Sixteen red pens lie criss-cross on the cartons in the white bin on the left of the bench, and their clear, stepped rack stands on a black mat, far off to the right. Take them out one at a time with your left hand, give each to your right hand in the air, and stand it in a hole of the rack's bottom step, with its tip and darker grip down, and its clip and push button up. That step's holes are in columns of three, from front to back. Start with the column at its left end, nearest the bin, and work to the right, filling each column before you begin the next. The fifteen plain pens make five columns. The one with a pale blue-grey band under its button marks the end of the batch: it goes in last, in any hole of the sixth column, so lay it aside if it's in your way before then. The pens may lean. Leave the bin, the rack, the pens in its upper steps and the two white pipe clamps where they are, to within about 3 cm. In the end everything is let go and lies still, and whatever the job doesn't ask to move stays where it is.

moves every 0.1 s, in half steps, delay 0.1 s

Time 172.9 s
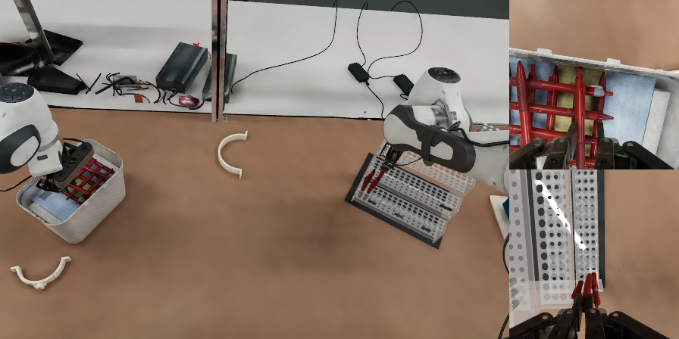C555 R617728416500600499449499414009e625620303 L393739396499600500460499408025e360617294

R499508509 L506512513
R500504507 L505510510
R504500505 L504504509
R504498500 L504498509
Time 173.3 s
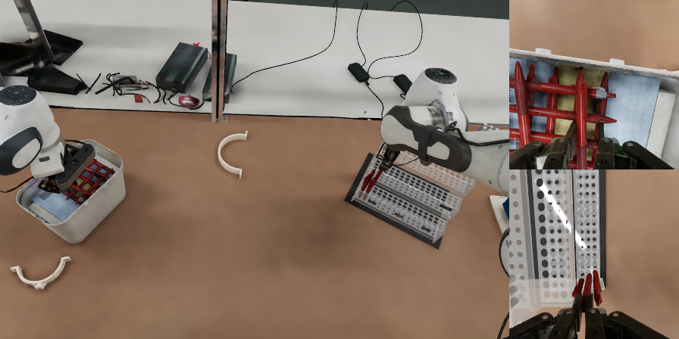C555 R616730417500600499449499414009e625620305 L394741397500600500459500409025e359618296

R503496499 L501494505
L501494503
L498496499
L499498497
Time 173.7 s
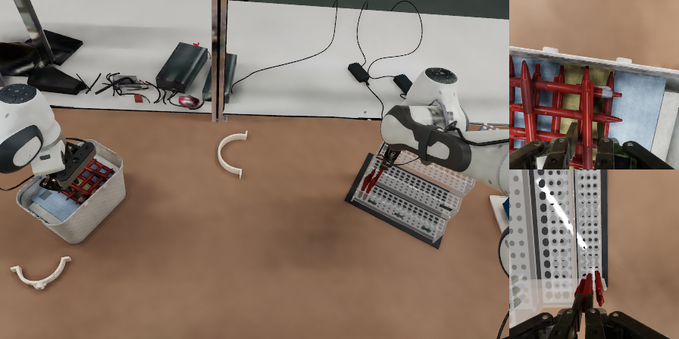C555 R616730417501600499449500414009e625620305 L394741398500600500459501409025e359618297

L499498495
L499498495
L499498495
L499498495
L499498495
L498498496
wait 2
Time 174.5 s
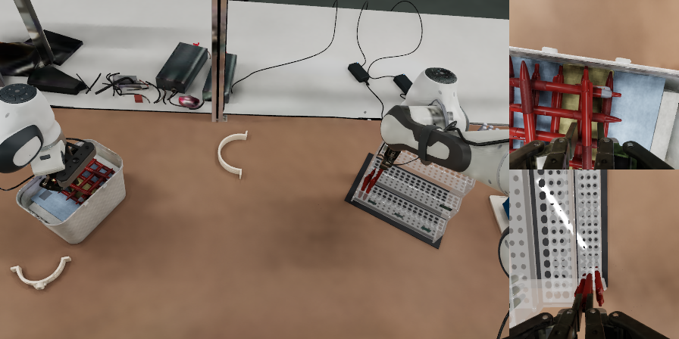C555 R616730417501600499449500414009e625620305 L394741398500600500459500409025e359618297

hold
R500508500502500501491 L501498498500500500475
R500516504 L500498500500500500475
R500528504 L500498500500500500476
R499536502 L498498499500500500491
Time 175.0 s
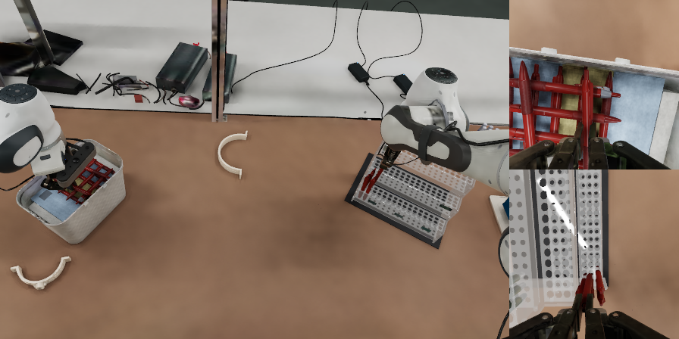C555 R616730418500600500449501414009e625621305 L394741398500600500459500409009e359618297

R498542499 L498498499500500500492
R498538499 L498498499500500500492
R498536499
R499532497
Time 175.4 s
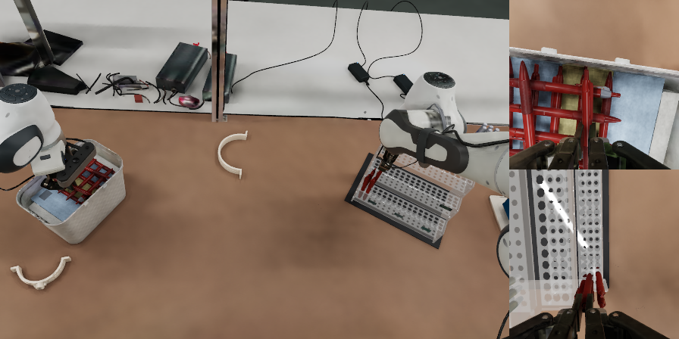C555 R616733418500600500449501414009e625621306 L394741398500600500459500409009e359618297

R499532497
R499534495
R499532495
R498528496
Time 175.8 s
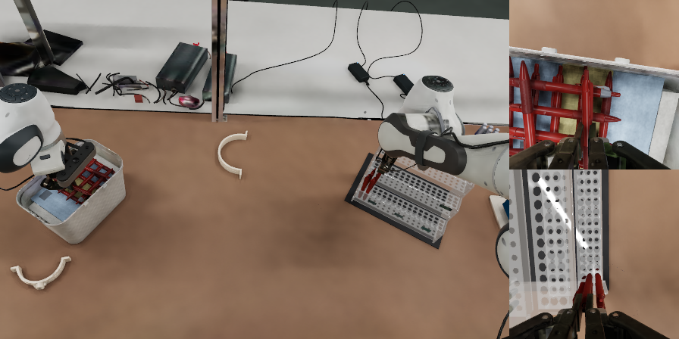C555 R616735417500600500449500414009e625621306 L394741398500600500459500409009e359618297

R499522497
R498518499
R500516500
R500514500
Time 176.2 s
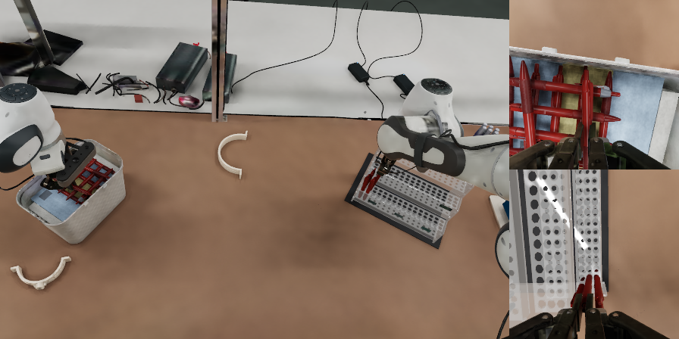C555 R616737417500600500449501414009e625622306 L394741398500600500459500409009e359618296

R499512502
R499506502
hold
hold
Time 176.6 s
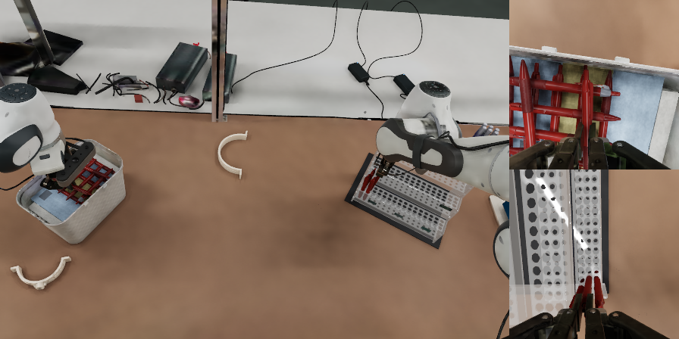C555 R616739417500600500449500414009e625622307 L394741398500600500460500409009e359618296

R499496502
R499496502
R499496502
R500496500
R500496500
R497496501
R497496501
R497496501
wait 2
R501498498498500499535 L501470498
R499498497498500499535 L501440498
R499498497498500499535 L502434501
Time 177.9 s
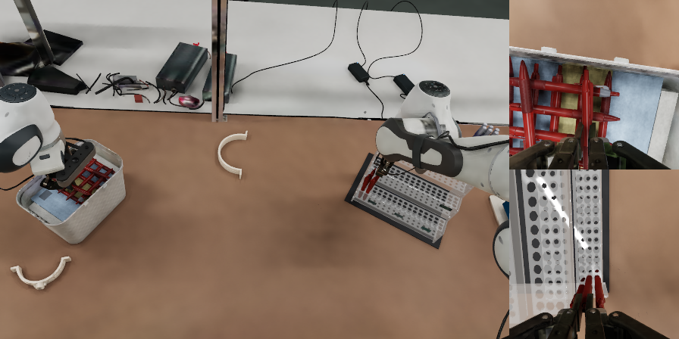C555 R616738417500600501449501414020e625622307 L394739398499600500459499409009e359617295

R499500497498500499523 L514418499
R502500497498500499511 L529412499500498496492
R502500497 L534418497499498495492
R496472495 L554432495500494488492
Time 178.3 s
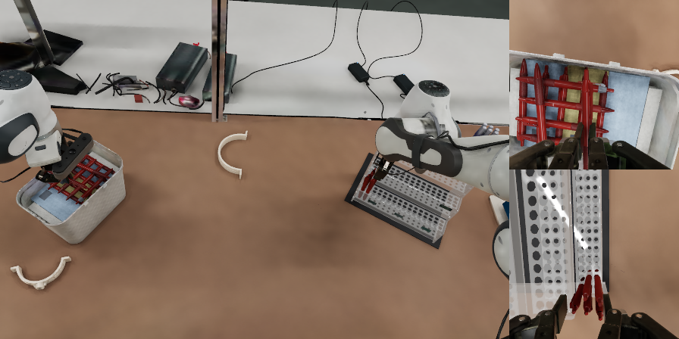C555 R616738417500600500449501414044e625622307 L395729397499600500460500408009e361615291

R488444493 L572446492500492484492
R482426491 L580460492500490481492
R462422482501496505500 L583472489498488480492
R445428471501496510500 L583478489498486480492
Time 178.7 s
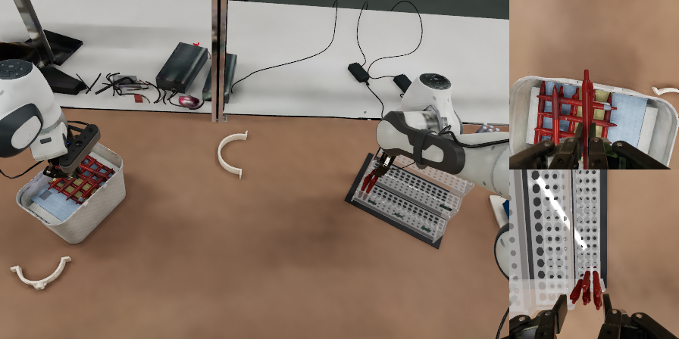C555 R614730417501600500450500413044e624620305 L406721395506600500463503407009e364613287

R428438464501494514500 L588480490499484478492
R441458467499494513500 L569482495500486484492
R437468462500490516500 L571484498501486482492
R431472459499486521500 L575484499501484482492
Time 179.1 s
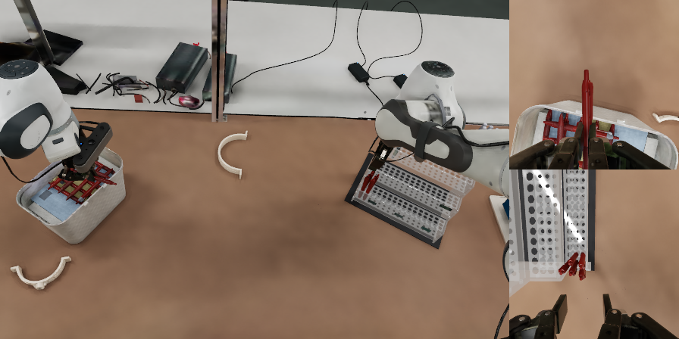C555 R604722414495600500453497412044e623618300 L417719392514599499467503406009e365612286

R421472453500484523500 L584486497502484480492
R440478457500488519500 L569488497503486483492
R437476453502488520500 L572490497501486482492
R433474453503486523500 L575490496501484482492
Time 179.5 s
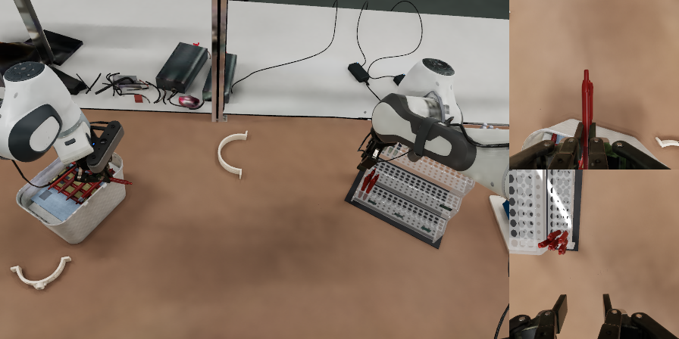C555 R593718411485599499459493409044e622616297 L427718390521598499472505404009e366612286

R423472449503484525500 L582490496501482479492
R442478456502488520500 L569492497501484482492
R441478455505488519500 L572492497501484482492
R436478455504488521500 L575492499500484481492
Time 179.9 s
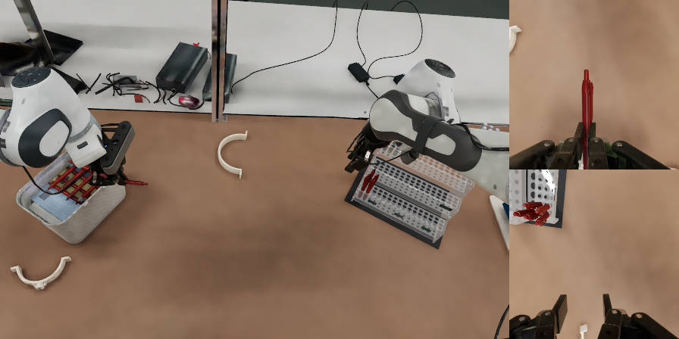C555 R582714406474596498467489406044e622614294 L437717388529596500478506403009e367612286

R427474451504486524500 L584490497499484478492
R443480459505490519500 L570492500499486483492
R443478459507490520500 L574494500500486481492
R440478457507490520500 L579494501498484480492
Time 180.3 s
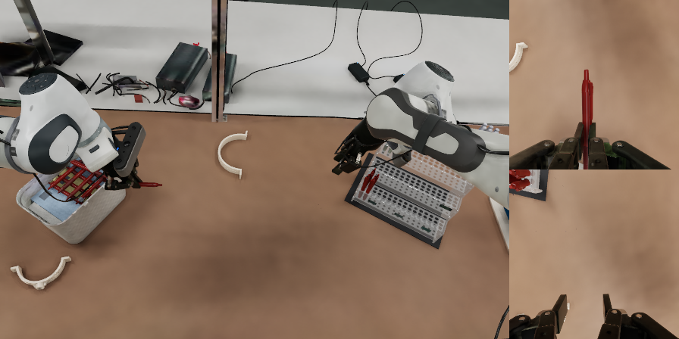C555 R572710402464593497475487404044e621613291 L445716386534594500482507402009e368612286

R429474455509488524500 L591494501497482477492
R445482463508492519500 L575496503496484479492
R444480462509492520500 L580496503496486479492
R438480463509492520500 L582496503495484478492
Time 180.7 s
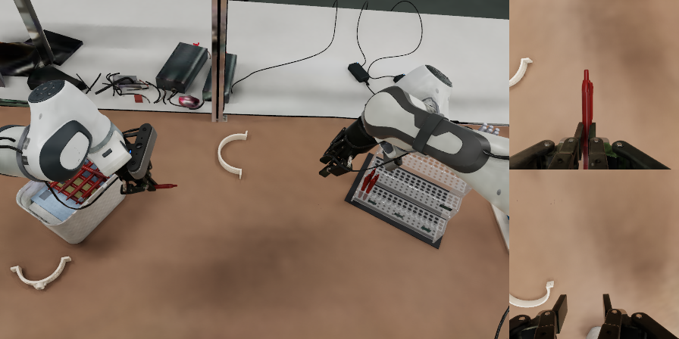C555 R560706396453588495484486402044e621611287 L456714383542591501488507401009e370612286

R429478459512490523500 L592496502494484475492
R445484467510494518500 L579498505495486478492
R445484467510494518500 L581496505495486478492
R442482465512494519500 L583496506495484478492
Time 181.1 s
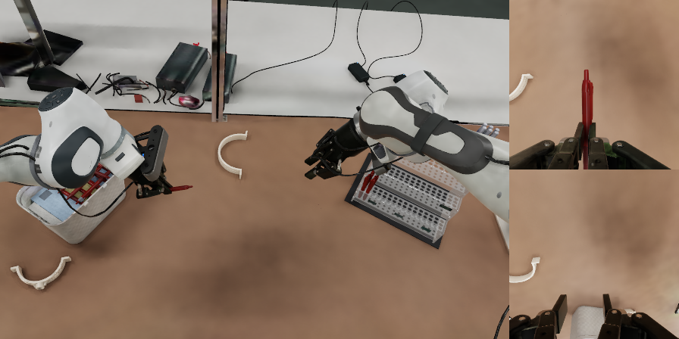C555 R550702392445583494491487401044e620611285 L465714381548588501492506400009e370613288

R431478463513492522500 L593492505494484475492
R449484469511496516500 L580494506493486480492
R447486468511496516500 L581494505493486480492
R441486467512496519500 L585492507492486479492
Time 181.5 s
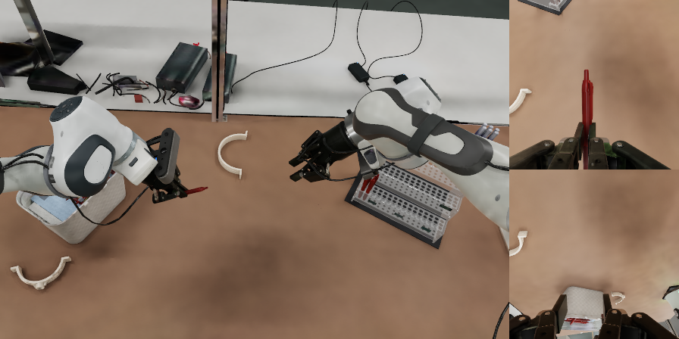C555 R538698387435576494498490400044e619610283 L476714379554584502497504400009e372615290

R430486465513494522500 L594488507491484476492
R448494471511498516500 L583488510492486479492
R445502474511500513500 L577488511494490483492
R441506474512500512500 L573490514495490485492
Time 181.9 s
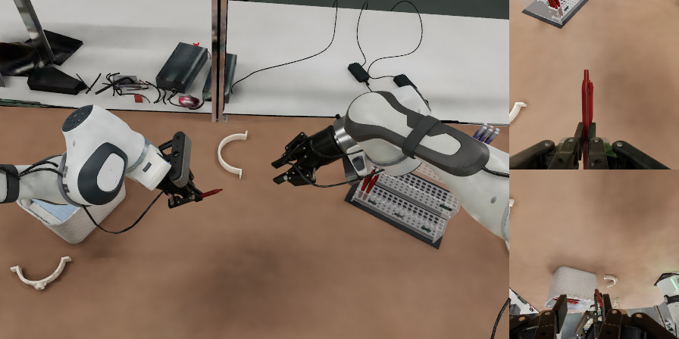C555 R527695383428569493504494400044e618610282 L486713376559580502501502400009e373616293

R430508472511500513500 L573488514495490485492
R445512479508502510500 L562490517496492488492
R450526486506504506500 L544494520496492491492
R459536494504504500500 L529498525497494493492
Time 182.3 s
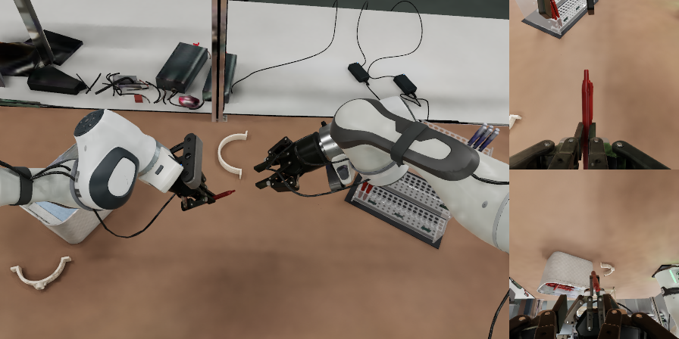C555 R516694379424564494507498400044e616610282 L493712375562578502502501400009e374617295

R462544501 L519500527497494493492
R465544504 L516500528499494495492
R472540509 L517500526499494495492
R476536513502506501500 L518500525499494495492
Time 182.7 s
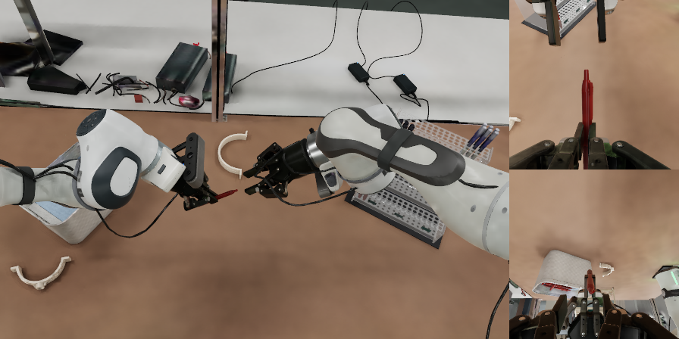C555 R511697376424565494507499400044e614611283 L493711375563578502502501400009e375618296

R479530515501506503500 L515500521499494495492
R480528518501506503500 L512502514
R480526518 L508502507
R478526517
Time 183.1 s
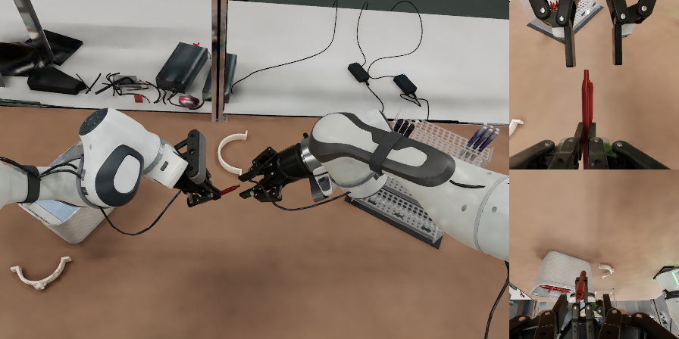C555 R509700376424565494507499400044e613611284 L495712378564576503505500400009e375619298

R477524519
R480522518 L497496498
R484518519 L497496498
R489514519 L497498498
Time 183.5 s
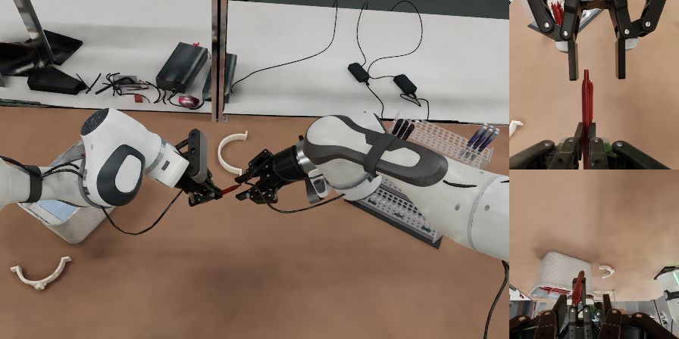C555 R507702376424565494507498400044e613612286 L496712378565576503505500400009e375620299

R493512519 L495498497
R493512519503504502500 L495498497
R495510516 L495498497
R496508511 L495498497
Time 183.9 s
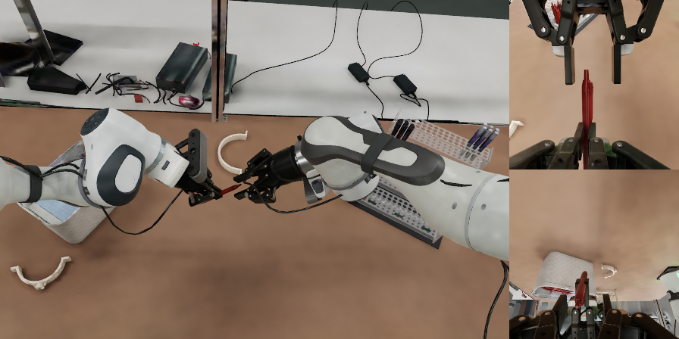C555 R506703377424564495506500400044e612612287 L496712378565576503505500400009e375620298

R499504506 L495498497
R502500504 L495498497
R503498502 L495500497
R503496499 L495502497
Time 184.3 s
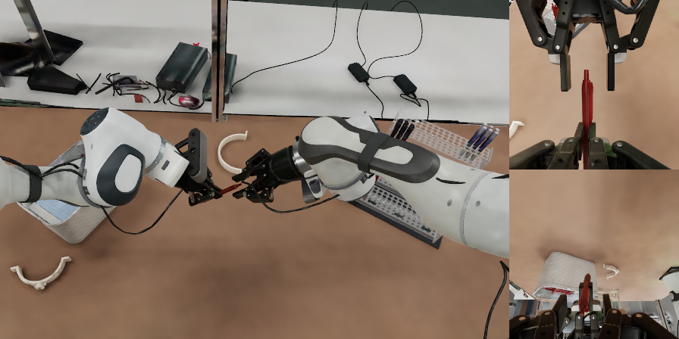C555 R506704379423564496505500400044e612613288 L496711379565576503505500400009e375620298

R502496497 L496504495
R500498496 L496504495
R500498496 L497504498
R502498497
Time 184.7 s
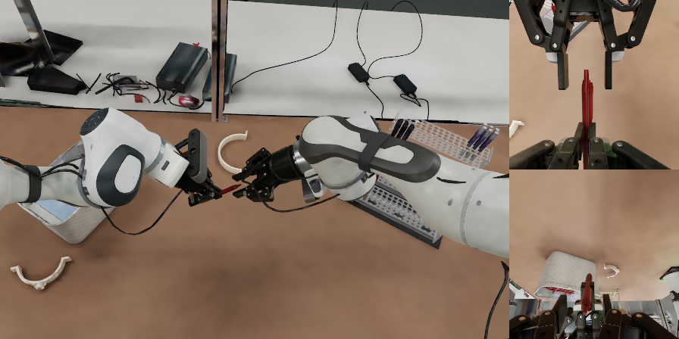C555 R505704379423564496505500400044e612613288 L496711378564576503505500400009e375620298

R502498497
R504498498
R504498498
R504498498500500500460
R502498497500500500460
R502498497500500500460
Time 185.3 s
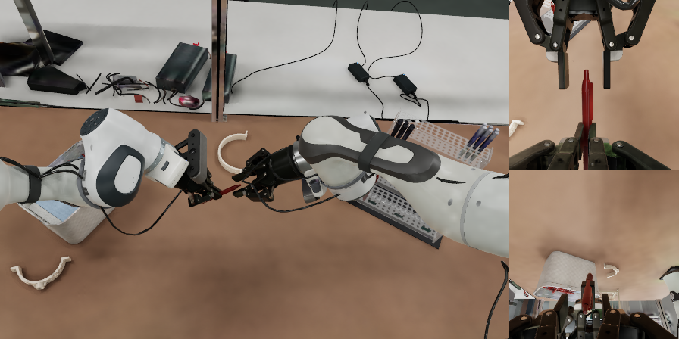C555 R505703379423564496505500400025e612613288 L495712378564576503505500400009e375620298

R502500497500500500475
R502498497500500500490
R502500497498500499491
R502500497498500499491
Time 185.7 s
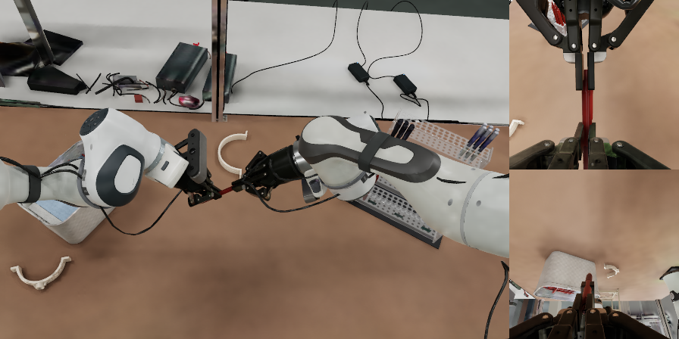C555 R506704379423564496505500400008e612613288 L495712378564576503505500400009e375619298

R502500497498500499491
R502500497
R502500497
R502500497
R502500497
R502500497
R502500497
R502500497
R502500497
R502498497
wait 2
L498500499500500500517
L497500501500500500517
L486490501500500500517
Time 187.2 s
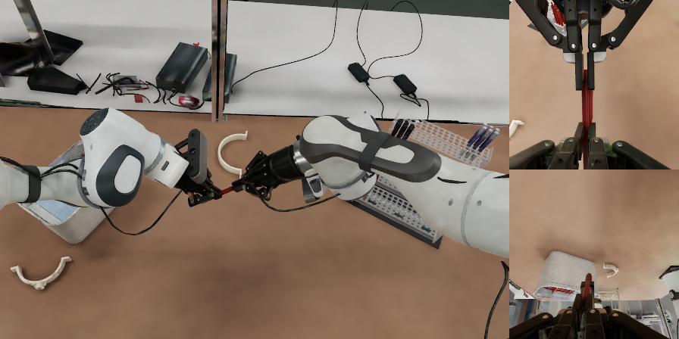C555 R505703378423564495505499400008e612613288 L495711378564576503505500400018e375619297

L474478501500500500507
R531492507 L454472503
R557480511 L440468503
R581476516501504491491 L433476506501504503500
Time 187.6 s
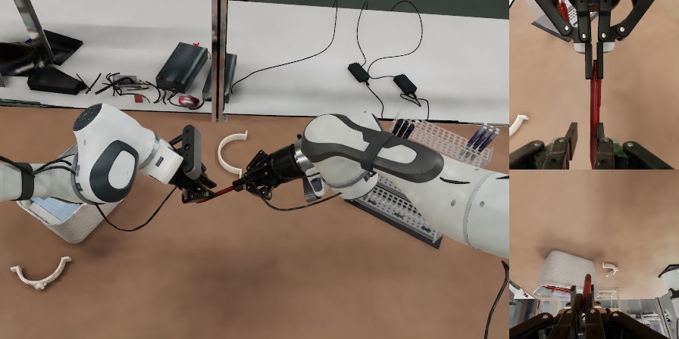C555 R508702378423564495505498400008e613612286 L489709381563577504506500400025e373618296

R595474520497506486491 L436484506501506503500
R600478520495508481491 L444488504501508503500
R567486512497506486491 L469490498500508500500
R563492515494508483491 L471494499501508503500
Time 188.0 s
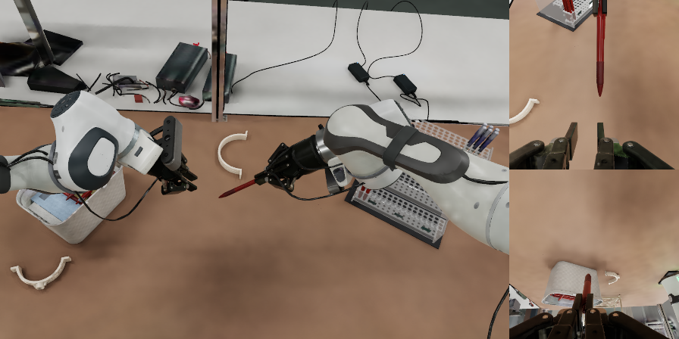C555 R522697382428570496501496400008e616610282 L478708384560580504505501400025e370615292

R569498518492510479491 L468496502502510504500
R580500522490514473491 L458498508505512508500
R587494529490516473491 L447502515505512510500
R590490533491516472491 L442504519506512513500
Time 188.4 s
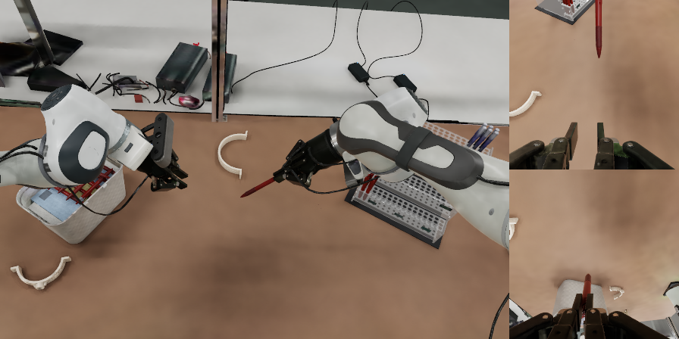C555 R534698384438579497494491401008e618609279 L472708385557582503502502400025e369615291

R586488535493514473491 L444504520505514515500
R582486538493514473491 L446502519505514515500
R580486541493516473491 L450500521506514513500
R580488541493516473491 L451498524506514513500
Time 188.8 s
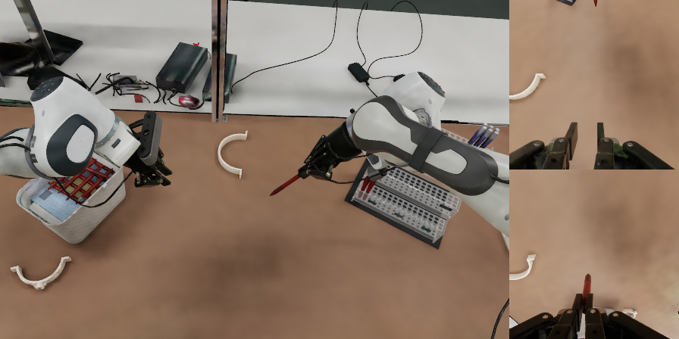C555 R548697386451587498484489402008e619608278 L462710388551586503499504400025e369614290

R579488543495516474491 L451498524504516512500
R579488543495516474491 L450498526504516512500
R579488543495516474491 L451498527504516512500
R579488543497516475491 L451500527504516512500
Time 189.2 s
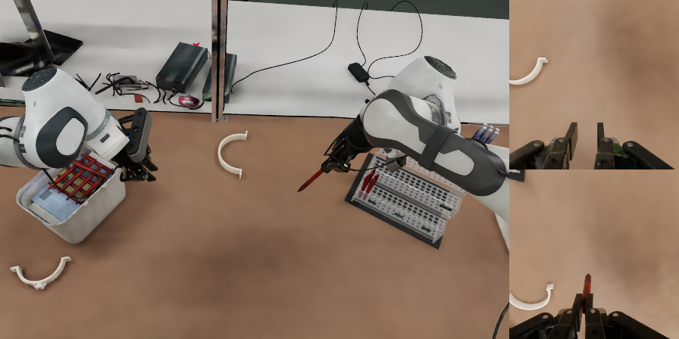C555 R564695391467594499471489405008e621608278 L451712392543590503494506400025e367614290

R578488545498516473491 L452502525503516511500
R578492545498516473491 L454502526503516511500
R577492546498516473491 L454502526503518511500
R576494548498516473491 L455504529503518511500
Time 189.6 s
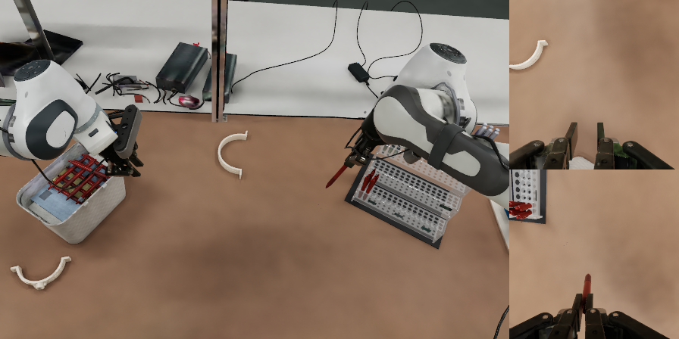C555 R577694393481598500461492408008e622608278 L443713395537593503490507401025e367614290

R574496551499514474491 L456504530503518511500
R575500554499512478491 L459506529501516510500
R573502558499508483491 L461508530501516510500
R576506560498506487491 L463510531500518507500
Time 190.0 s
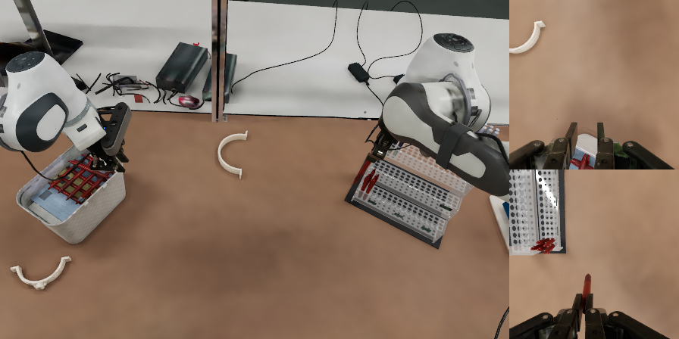C555 R594691397496600501450499413008e623608279 L431713399528596503485508401025e365614291

R551508554498502492491 L479510527500516504500
R551508554 L479512527500516504500
R553508555 L477514531499516506500
R565506558499494502491 L472516532499518506500
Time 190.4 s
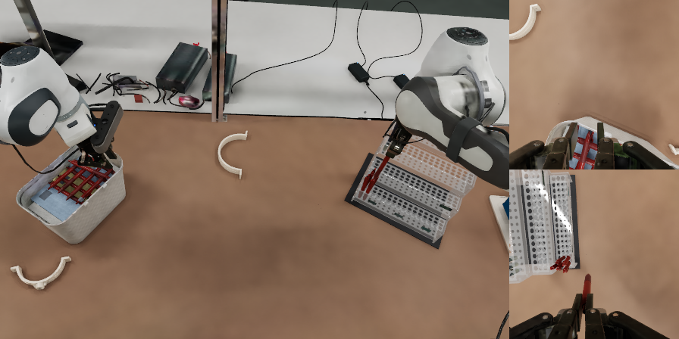C555 R604690400500600501447501415008e624609280 L425714401523597503481508402025e365615291

R551508554499492502491 L482514529498516503500
R558512556499490502491 L481514531498516503500
R558518558499488502491 L476516532497516505500
R568520562499488502491 L469516535498518508500
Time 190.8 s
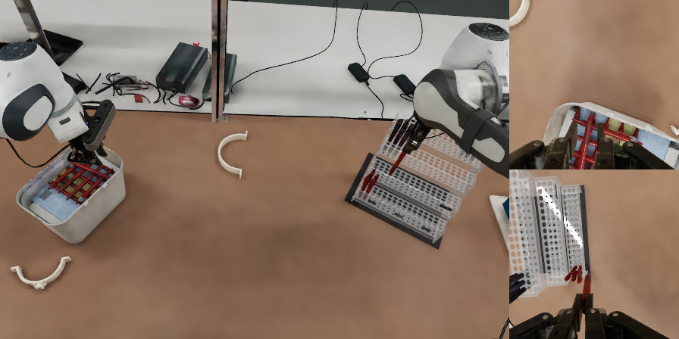C555 R615689403501600501445501416008e625609282 L418715404517598503477507403025e364616293

R550520556499488502491 L481516531498516503500
R533546557499488502491 L480516533498516503500
R513572559499488502491 L476518532497516505500
R504594563499488502491 L469520535498518508500
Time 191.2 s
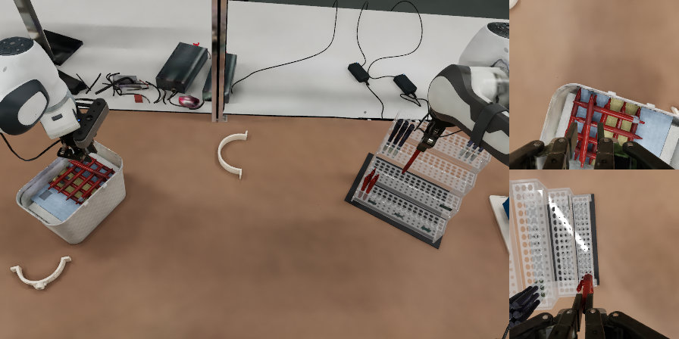C555 R625692406501600500445501416008e627611286 L409716407511599502473505404025e362617295

R494610564501488503491 L466520538497518510500
R489618561502488501491 L465522539497518510500
R484616553502490501491 L467522539495518509500
R484588542502490501491 L485520533495516504500
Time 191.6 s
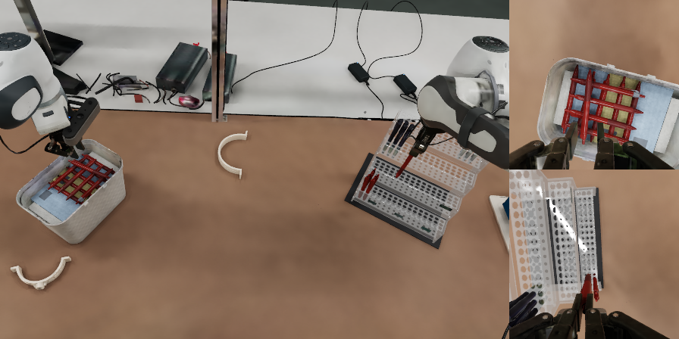C555 R625704410501600499446500416008e627613292 L401717410505600502469503405025e361618297

R482578538502490501491 L488520532496516502500
R479566534503490502491 L488520532496516502500
R479564534504490500491 L487520529496514502500
R478562533504490500491 L490520529497514501500
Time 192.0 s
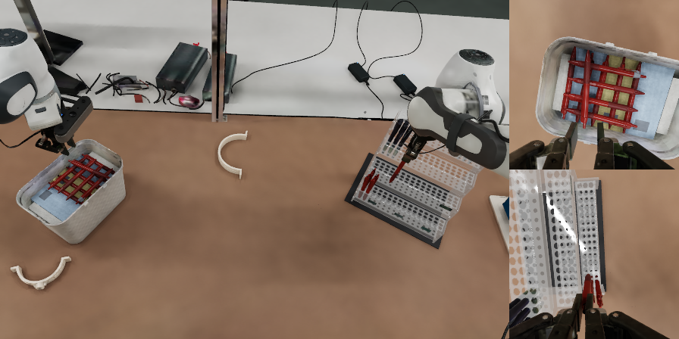C555 R625714413500600499446499416008e627615296 L394718413500600501466501406025e360620299

R480552530504490500491 L501520526497512501500
R482548529502490501491 L504520524497512498500
R482544529502492501491 L507518523497512498500
R484544530503492502491 L505518522497510498500
